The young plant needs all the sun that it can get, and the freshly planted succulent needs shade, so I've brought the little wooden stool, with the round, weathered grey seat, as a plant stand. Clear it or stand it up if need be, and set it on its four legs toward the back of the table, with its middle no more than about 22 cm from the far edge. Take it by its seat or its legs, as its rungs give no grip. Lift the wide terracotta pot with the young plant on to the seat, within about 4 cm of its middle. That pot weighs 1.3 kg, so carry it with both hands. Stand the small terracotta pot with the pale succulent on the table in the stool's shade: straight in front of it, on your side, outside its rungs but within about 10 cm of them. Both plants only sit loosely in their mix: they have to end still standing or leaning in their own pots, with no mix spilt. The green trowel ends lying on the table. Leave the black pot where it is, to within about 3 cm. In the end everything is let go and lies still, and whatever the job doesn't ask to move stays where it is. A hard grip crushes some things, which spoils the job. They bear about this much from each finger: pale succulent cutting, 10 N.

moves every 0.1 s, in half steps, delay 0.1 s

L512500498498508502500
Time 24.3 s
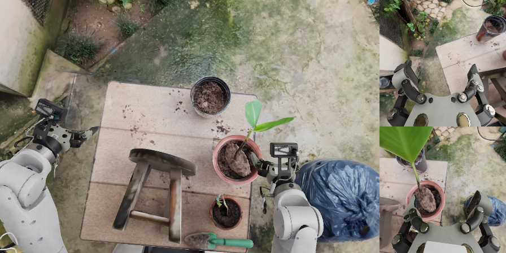C578 R572728282496561579600501504121e568719160 L429715306532556577591504459121e426714189

L526500496497514507500
L546500495496524511495
L562500492496534513495e438484518
L575500490493546519493e414472532
L585506485490554524495
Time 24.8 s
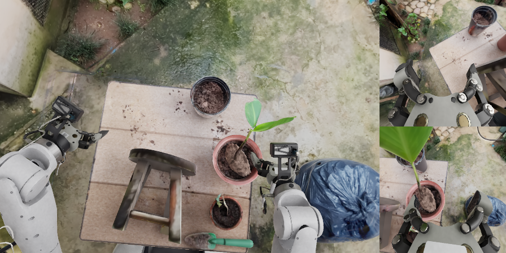C578 R572728282496561579600501504121e568719160 L440715305542561567580509441116e419712193

L593502488492558526493
L594502490492558526495e436446585
L594500490490558526493e438434597
L587504489490560528495
L591500488492560526492
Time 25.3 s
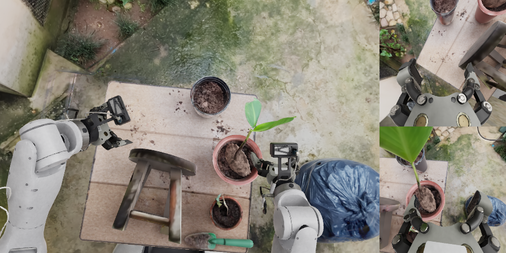C578 R572728282496561579600501504121e568719160 L464716300554577534536515408106e404699213

L594498490492558524495e505422613
L584498483490552526492e498402608
L565500476490546530494
L542498459491536532489
L526496443489526534492e502392562
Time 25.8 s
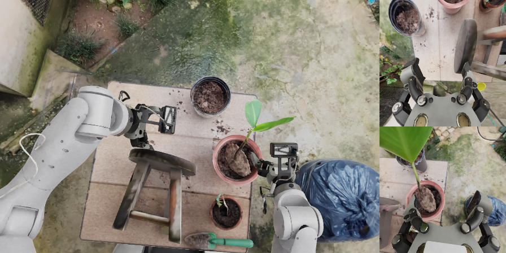C578 R572728282496561579600501504121e568719160 L486716294543590501486507401093e406680237

L501496439491514532490e490400542
L485496442494508529494
L482498452497504521494
L486498464498502514500
L489498481497500509500e495470505
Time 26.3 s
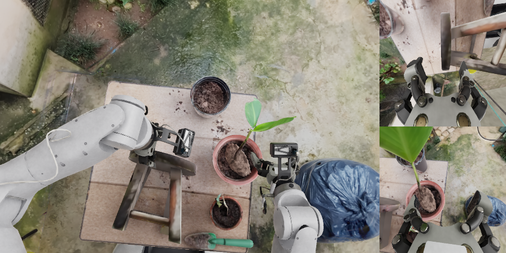C578 R572728282496561579600501504121e568719160 L487715279522597491477496403081e405662246

L495500495e498482502
hold
hold
hold
hold
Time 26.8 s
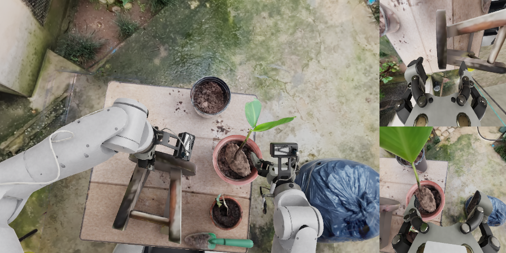C578 R572728282496561579600501504121e568719160 L486715278519598490477494403080e405658247

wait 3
L502510500
L504518499
L507538495
L511552492e505494503
L512562488e505492505
L507562493
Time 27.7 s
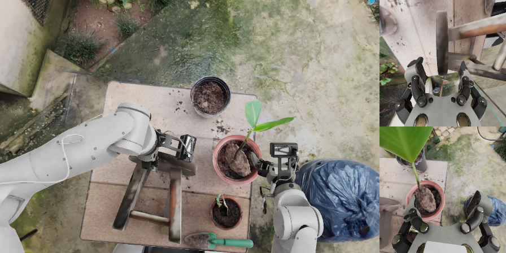C578 R572728282496561579600501504121e568719160 L487724277520597490477494403080e405659247

L511558492
L512556488
L509542493e507502503
L507530493e505492505
L502512500502502500460
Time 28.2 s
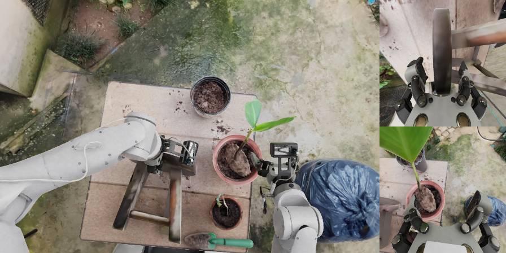C578 R572728282496561579600501504121e568719160 L490736276520597489477494403080e408662247

L502502498502502500460
L500500498500500500460
L500500500500500500460
L500500500500500500464
L500500498500500500468
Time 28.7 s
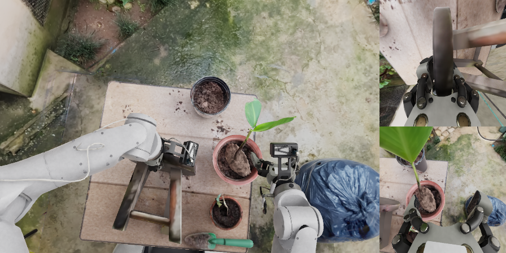C578 R572728282496561579600501504121e568719160 L490737276520598490477495403033e408661247

L500500498500500500468
L500500500500500500468
L499492496504502499490
L499484494506502499490
L500468490512502496490
L502454490517500495490
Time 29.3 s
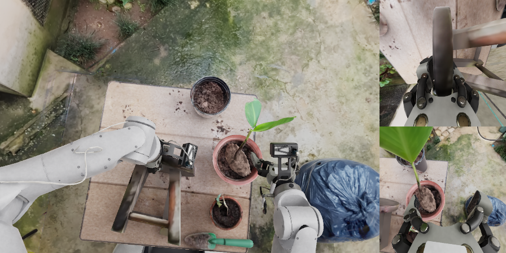C578 R572728282496561579600501504121e568719160 L489736274519598492477497403032e406660247

L504444489521502493490
L505438491521502493490
L504436489521502493490e470466488
L506436487523502492490e472464488
L504440489521502493490
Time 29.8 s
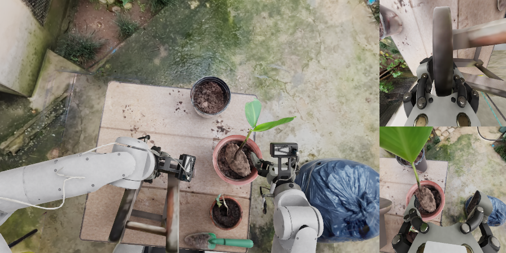C578 R572728282496561579600501504121e568719160 L488725270523597509477514404032e398656243

L502446490519502493490
L503456495515502494490
L506462499512502496490
L507474503508500497490
L509482507505500495490
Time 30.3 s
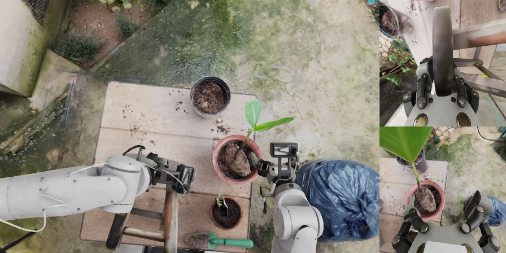C578 R572728282496561579600501504121e568719160 L487717267525595519477524406032e394652240

L507486509
L507486507
L507486505
L507488505
L505490505
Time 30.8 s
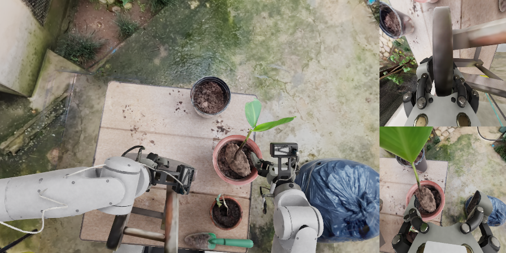C578 R572728282496561579600501504121e568719160 L487716267526595520477526406032e393652240

L503494506
L503496504
hold
hold
L505492507504502499490
L508488515508506499490
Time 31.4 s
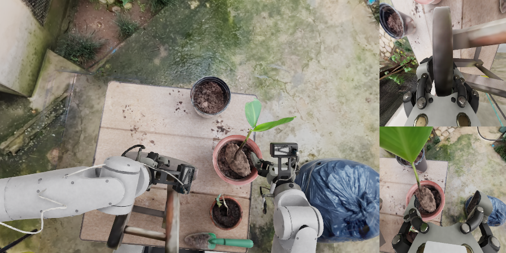C578 R572728282496561579600501504121e568719160 L488715268527594521477527406032e393652240

L516478526514510496490
L519472531517512493490
L522464539521516491490
L521460543525518490490
L517462544527516490490
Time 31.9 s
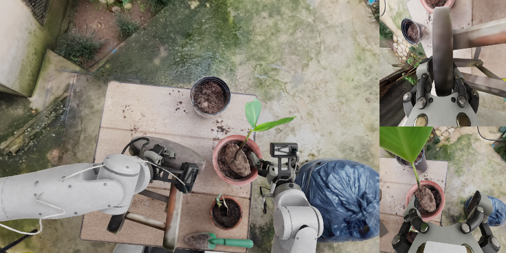C578 R572728282496561579600501504121e568719160 L493708275535589530468542415032e393651240

L513464543529516489490
L508470539529514489490
L502476536528512488490
L493482535530508485490
L489486536530506483490
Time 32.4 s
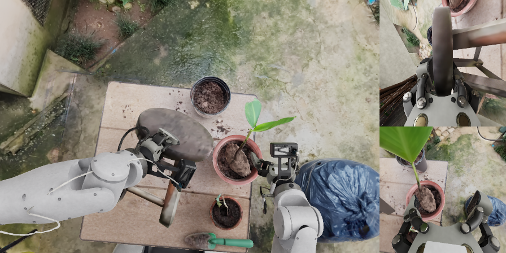C578 R572728282496561579600501504121e568719160 L496700286550574546464566434032e388651235

L483494535531504481490
L479500532531502481490
L472508527532498483490
L469512523531498481490
L467518519533496481490
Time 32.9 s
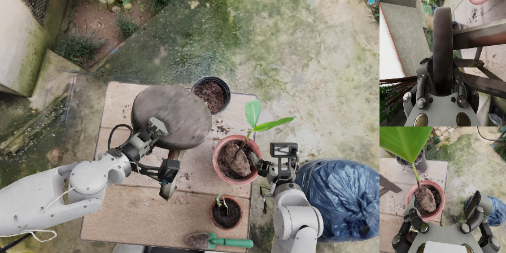C578 R572728282496561579600501504121e568719160 L491698294562547563476588458032e380654225

L462522518533492481490
L460532514532488483490
L461536510530488483490
L464542504530488483490
L469544499530488485490e514556496
